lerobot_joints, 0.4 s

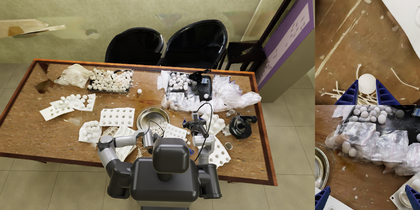R joints -11 -7 -6 -139 -14 86 -93, 442 -212 232, 82 13 -56, 17 -99 2, 103. L joints -51 44 -65 -117 54 91 68, 251 116 50, 0 0 -100, -85 -52 0, 24. Camera -90 9 1426, 48 3 -88, 1 -100 -2
{"right_j1.pos": -10.9, "right_j2.pos": -7.1, "right_j3.pos": -5.6, "right_j4.pos": -139.1, "right_j5.pos": -13.6, "right_j6.pos": 86.3, "right_j7.pos": -93.3, "right_grip.pos": 100, "left_j1.pos": -51.1, "left_j2.pos": 44.2, "left_j3.pos": -65.4, "left_j4.pos": -117.0, "left_j5.pos": 54.1, "left_j6.pos": 90.6, "left_j7.pos": 67.6, "left_grip.pos": 24}

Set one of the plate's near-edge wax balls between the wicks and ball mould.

{"right_j1.pos": -10.9, "right_j2.pos": -7.1, "right_j3.pos": -5.6, "right_j4.pos": -139.1, "right_j5.pos": -13.6, "right_j6.pos": 86.3, "right_j7.pos": -93.3, "right_grip.pos": 100, "left_j1.pos": -52.5, "left_j2.pos": 44.0, "left_j3.pos": -68.5, "left_j4.pos": -116.8, "left_j5.pos": 54.0, "left_j6.pos": 88.7, "left_j7.pos": 65.6, "left_grip.pos": 17}
